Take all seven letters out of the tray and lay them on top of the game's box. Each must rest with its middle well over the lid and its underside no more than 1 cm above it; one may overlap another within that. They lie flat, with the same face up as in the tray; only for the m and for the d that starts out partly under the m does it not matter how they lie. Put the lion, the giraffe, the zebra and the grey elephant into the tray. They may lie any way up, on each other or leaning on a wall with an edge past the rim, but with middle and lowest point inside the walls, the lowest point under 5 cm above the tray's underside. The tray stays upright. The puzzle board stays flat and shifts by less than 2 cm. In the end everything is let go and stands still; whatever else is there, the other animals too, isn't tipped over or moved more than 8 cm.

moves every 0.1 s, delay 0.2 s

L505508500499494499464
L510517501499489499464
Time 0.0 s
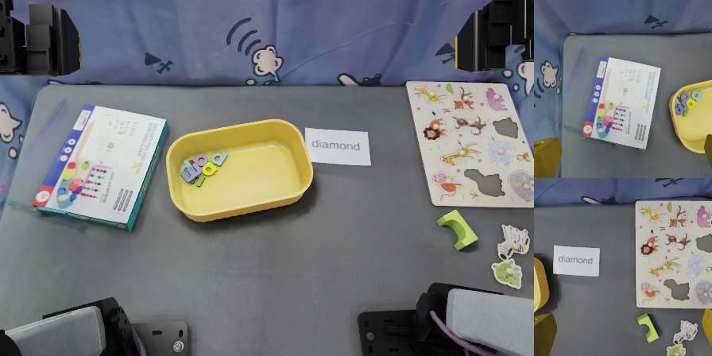C564 R573582330498589546600500503094 L437580324498586550600500503095

L517527501498482498481
L517528501499476498500
L515527503500471498500
L512528504501467498500
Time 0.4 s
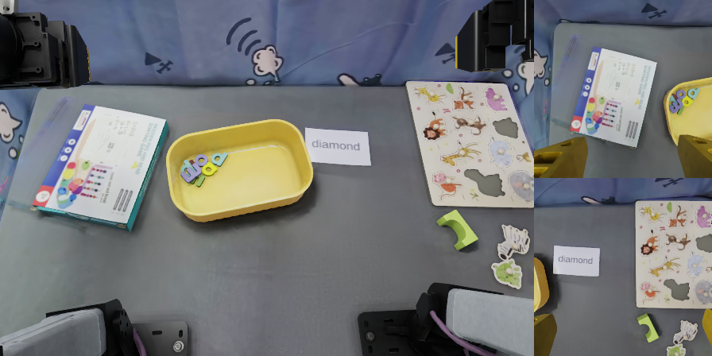C564 R573582330498589546600500503094 L443588324496589545599498512060

L512529504501466499500
L512529503501465499500
L512530503501465499500
L511533503500465499500
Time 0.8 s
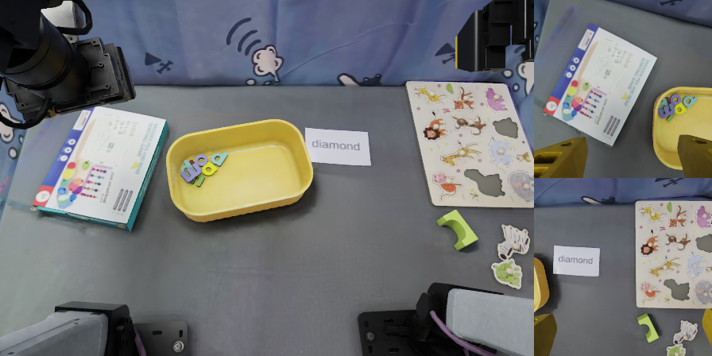C564 R573582330498589546600500503094 L451598324487591540593498536060

L511535503499466499500
L512534502499466499500
L513534501500466499500
L514535500499467500500
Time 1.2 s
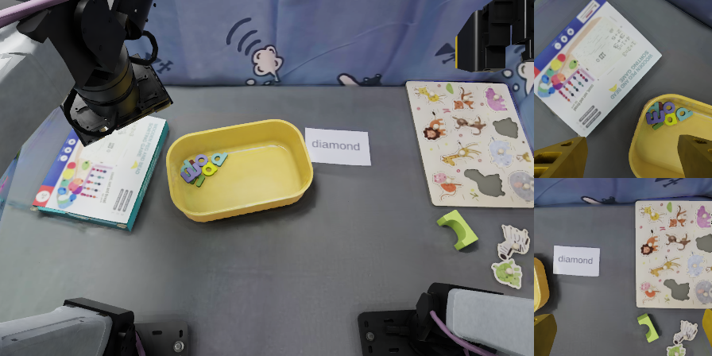C564 R573582330498589546600500503094 L457609325478592532579497561060

L513535499499467500500
L513536498498467500500
L510535496498469501500
L508532495498472501500
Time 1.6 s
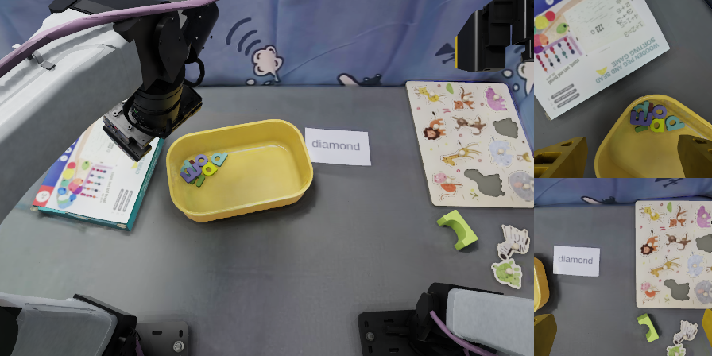C564 R573582330498589546600500503094 L464620327473593523559497581060

L504526494498476502500
L502522494498481502500
L501519493498486502500
L500517493497489502500
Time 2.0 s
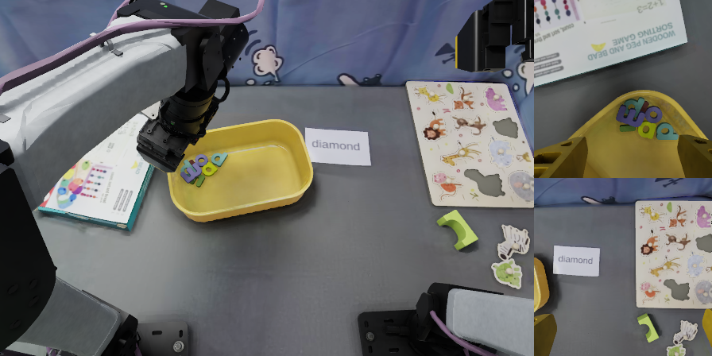C564 R573582330498589546600500503094 L468628327470594517541497591060

L499515492496491502500
L499514492496493502500
L499513491496494502500
L500513490495495502500
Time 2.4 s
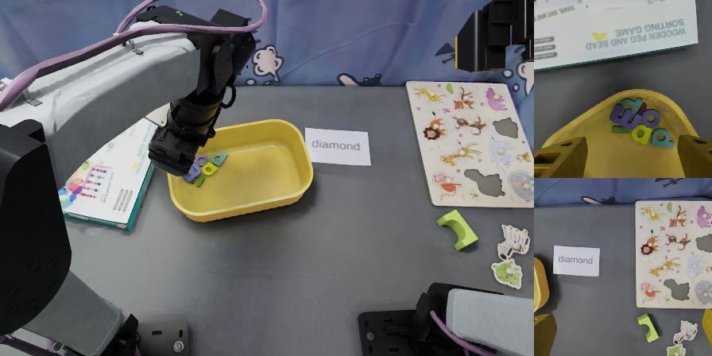C564 R573582330498589546600500503094 L469633328469594514530495595060

L500514489495495502500
L499512489495496502500
L497509489495497502500
L496506490495498503500
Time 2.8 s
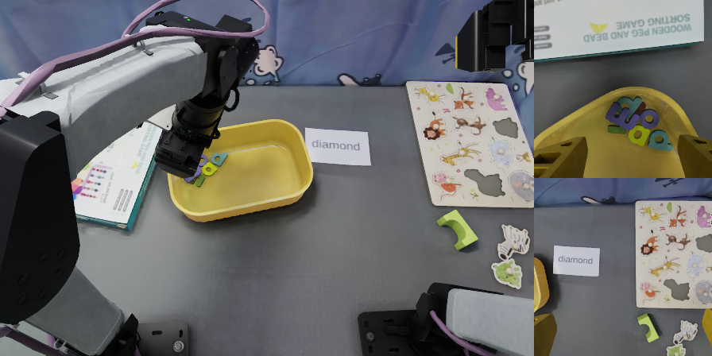C564 R573582330498589546600500503094 L470635328470594513526495596060

L496506489495499503500
L496506489494499503500
L496505489494499503500
L496504490495499503500
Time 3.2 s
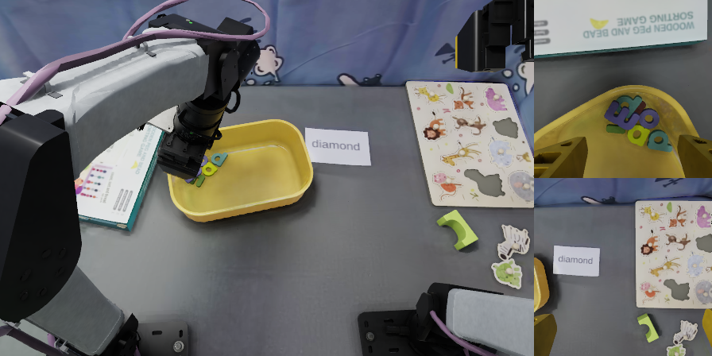C564 R573582330498589546600500503094 L471636328470594513525495597060

L496502491496500502500
L497501493497500502500
L497500495
L499499498
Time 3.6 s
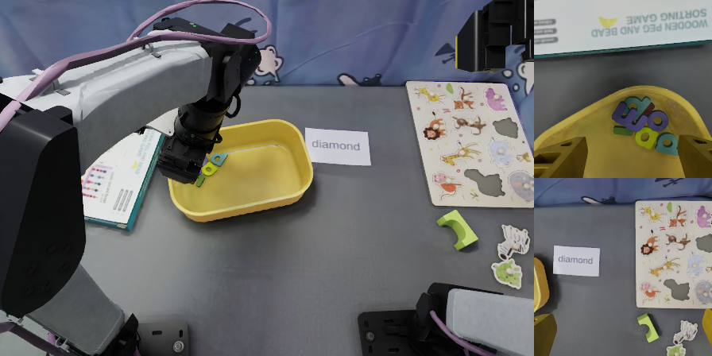C564 R573582330498589546600500503094 L470637326468594509525499597060

hold
hold
hold
hold
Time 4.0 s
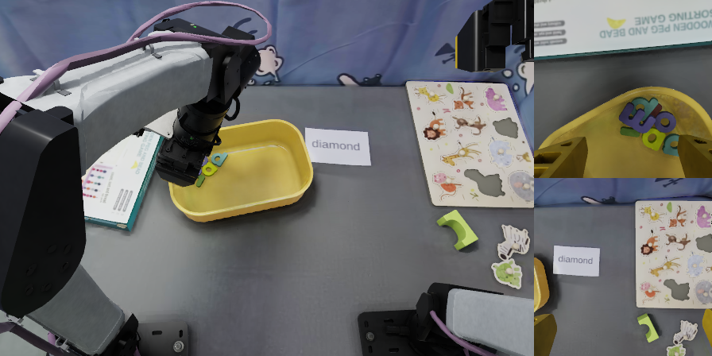C564 R573582330498589546600500503094 L470637325467594508525500597060

L501508502500500500489
L503516502500500500489
L504526503501500500494
L506530505
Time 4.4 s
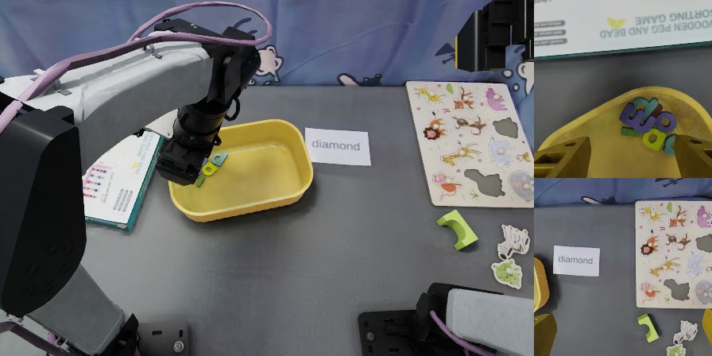C564 R573582330498589546600500503094 L470639325467594507525501597050

L506525508503500498500
L506520510504500498500
L506517510504500498500
L505516508504500498500
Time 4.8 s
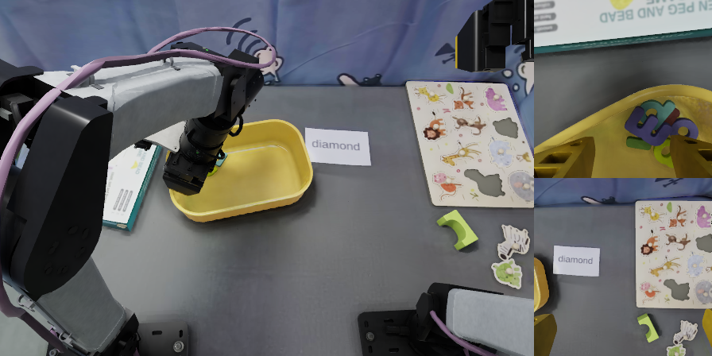C564 R573582330498589546600500503094 L470646324466594505525504597049

L504514507503500498500
L503510506503499498500
L503509506503499499500
L503510505
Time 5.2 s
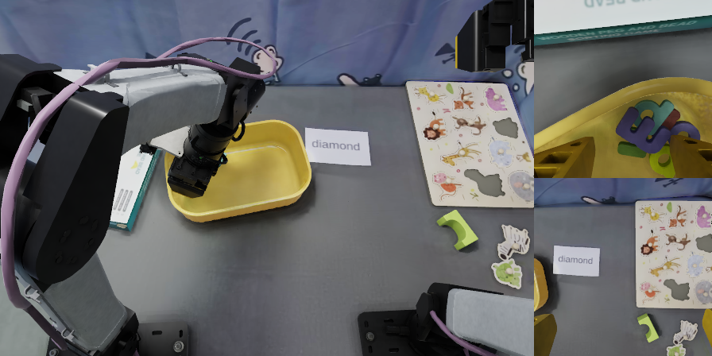C564 R573582330498589546600500503094 L471651325466594507525502597049

L503512505
L503510505
L502507505
L502504505
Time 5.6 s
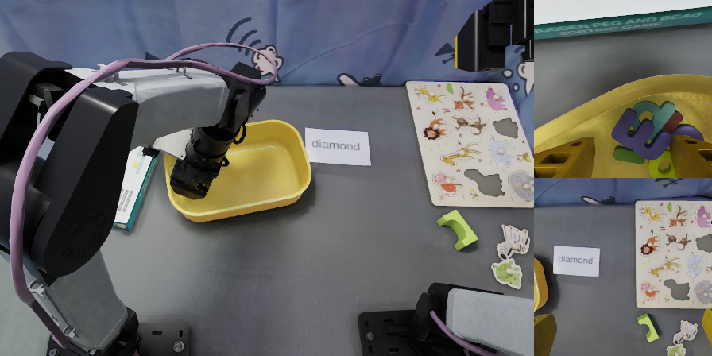C564 R573582330498589546600500503094 L471653325466594507524502597049

L502503504
L501502504
L501502504
L501502503
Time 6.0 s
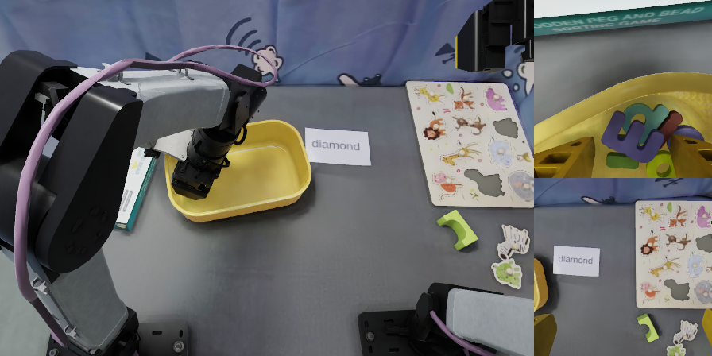C564 R573582330498589546600500503094 L472654325467594507524501597049

L500501502
hold
hold
hold
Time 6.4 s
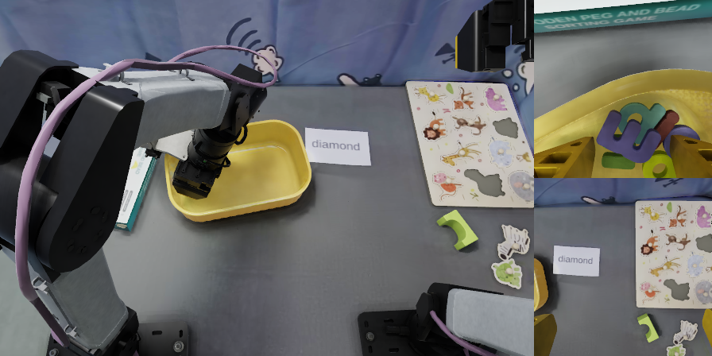C564 R573582330498589546600500503094 L472654326467594508524500597049

L500500501500500500465
L500500500500500500465
L499500500500500500477
L499500500500500500476
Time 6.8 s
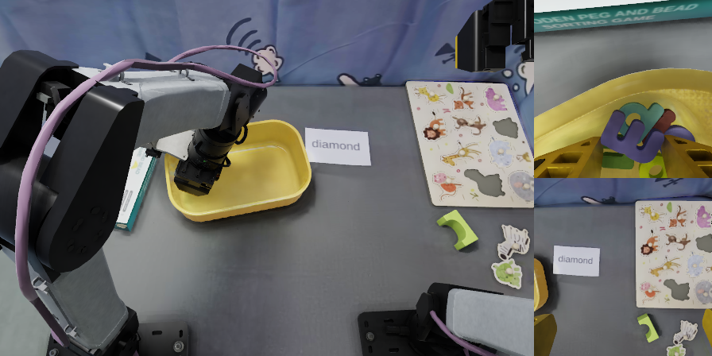C564 R573582330498589546600500503094 L472655326467594509524500597039

L499500500500500500476
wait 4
L500495500
L501489499
L506480498
L510471497
L514456498
L514446498501501499490
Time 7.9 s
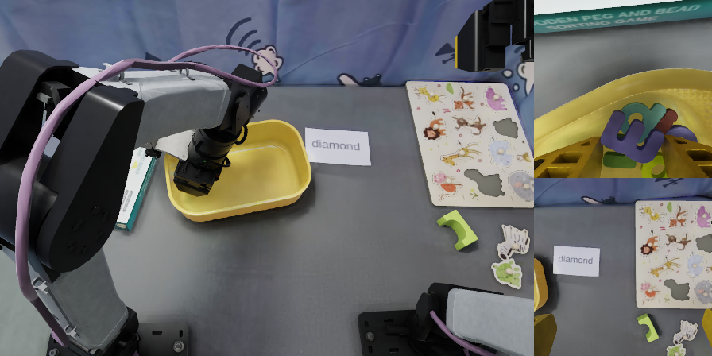C564 R573582330498589546600500503094 L473653326466594507525501597039

L496448491501502499490
L477457483499503500490
L470468479498504501490
L462482478497505502490
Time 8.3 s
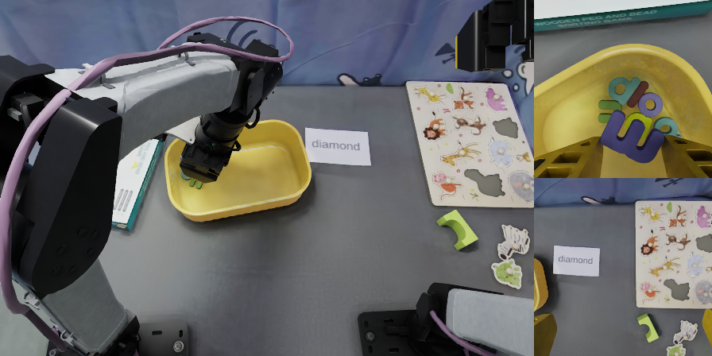C564 R573582330498589546600500503094 L475640326469594512527497596039

L458492479497507502490
L455497480498508501490
L457496486500509500490
L459495490502510499490
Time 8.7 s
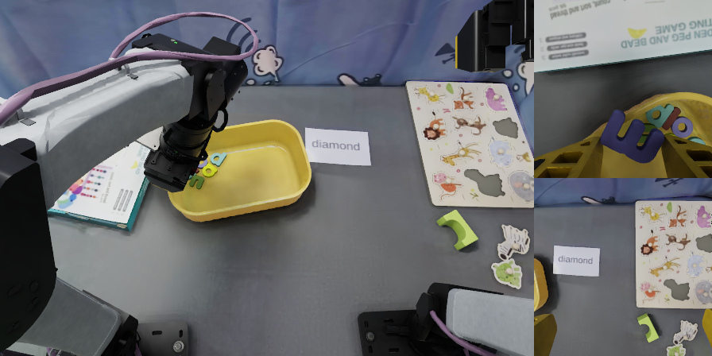C564 R573582330498589546600500503094 L462637318467594508529502596039

L463496493503511499490
L465500493503511500490
L470503495503511500490
L476504498503510500490
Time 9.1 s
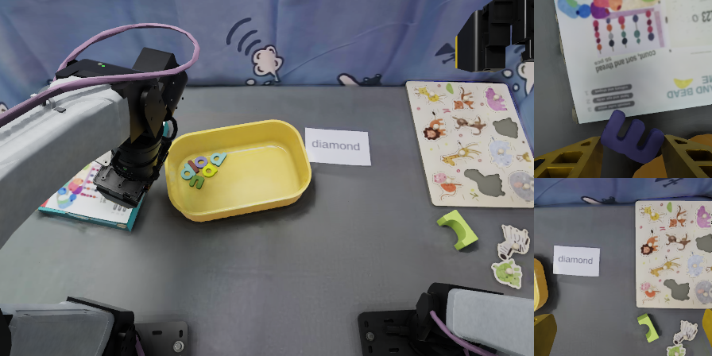C564 R573582330498589546600500503094 L448638313468594510534502594039

L484507502503509499490
L492509506504508499490
L497510507504507498490
L499508508505505498490
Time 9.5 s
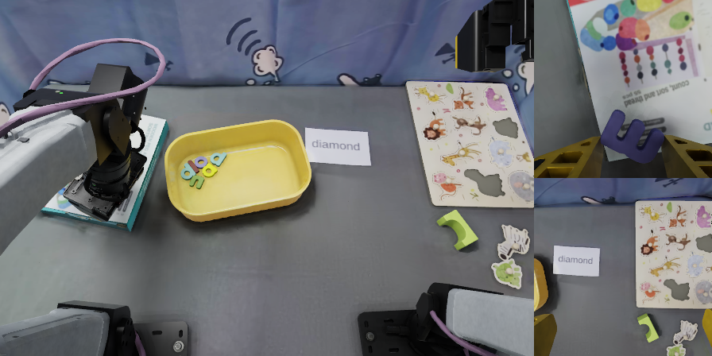C564 R573582330498589546600500503094 L441642309468594510540504592039

L500504509505503498490
L501503509505502498490
L501503509505502498490
L501505507504502498490
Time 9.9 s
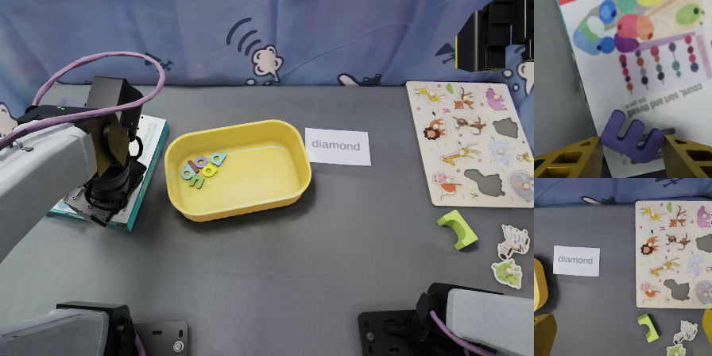C564 R573582330498589546600500503094 L440645310468594512543503590039

L501506507503501498490
L501505507503501498490
L502502507503500498490
L501500506503500498490
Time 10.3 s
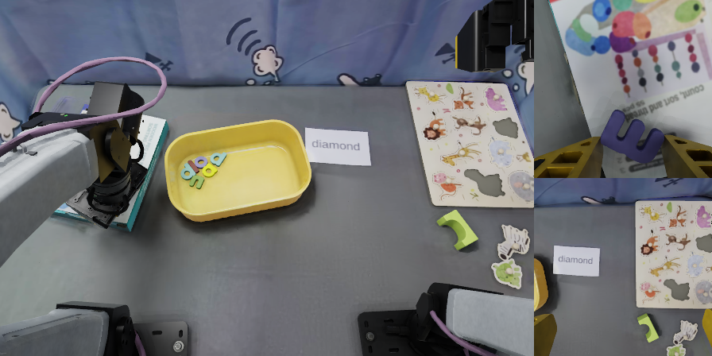C564 R573582330498589546600500503094 L440647310468594513544503590039

L501498506503500498490
L501498505502500498490
L502499505502500498490
L502498504
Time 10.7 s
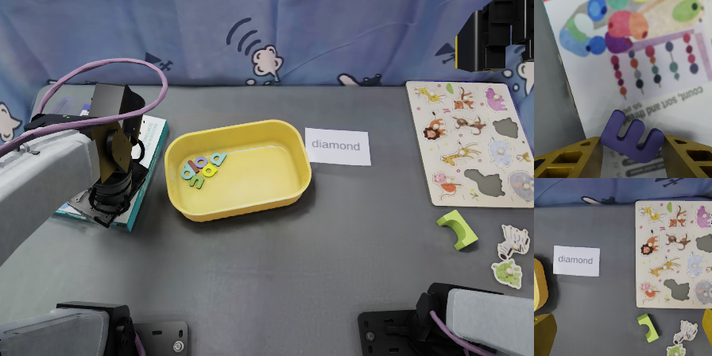C564 R573582330498589546600500503094 L440648310468594514544502590039

L501498504
L501498503
L500498503
L500498502
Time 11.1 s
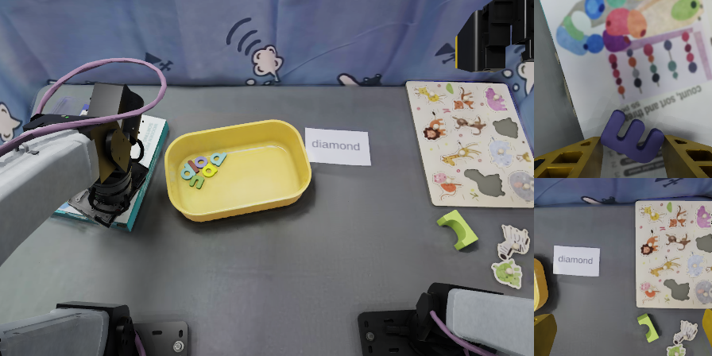C564 R573582330498589546600500503094 L440648311469594514544501590039

L500498502
L500498502
L500498502
L500498502
L500498502
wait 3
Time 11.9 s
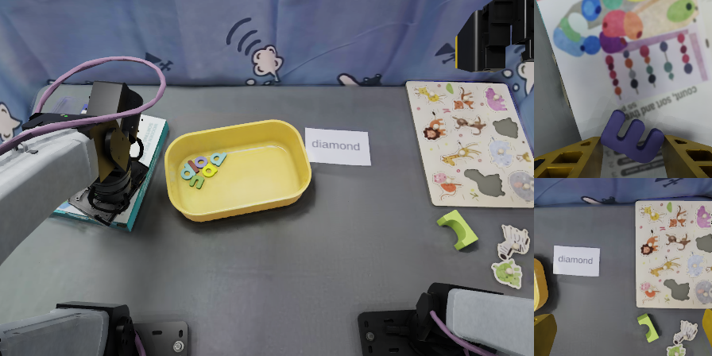C564 R573582330498589546600500503094 L440647311470594515544500590039

hold
L500490500500500500514
L500480500500500500513
L507470504501504500511
L513465505500508501500
